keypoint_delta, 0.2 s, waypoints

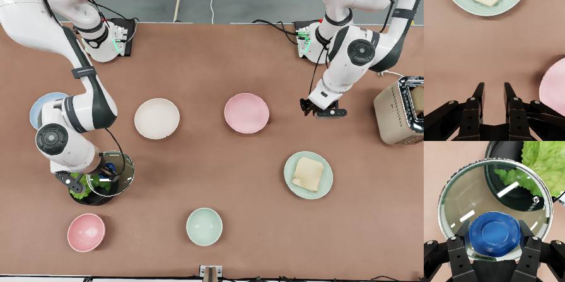R -368 881 193, -4 100 0, -82 -3 57, 61. L 378 879 424, 0 100 0, -100 0 0, 28. Camera 1055, 0 94 33, 100 0 0

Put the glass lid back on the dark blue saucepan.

R436499485477498524542504477 L500500500504500500495500500
